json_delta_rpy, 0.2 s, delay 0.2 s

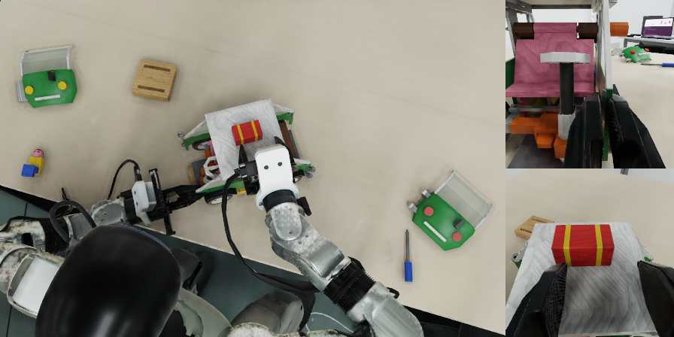R 315 -37 171, 76 56 -33, 59 -81 -1, 53. L 229 43 78, 59 -80 11, -80 -59 0, 6. Camera 55 -128 928, 28 11 -95, 36 -93 0

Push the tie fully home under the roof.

{"right": {"position": {"x": 0.3, "y": -0.1, "z": 0.1}, "rotation": {"roll": 0.0, "pitch": 0.2, "yaw": 0.2}, "grip": 0.63}, "left": {"grip": 0.00}}
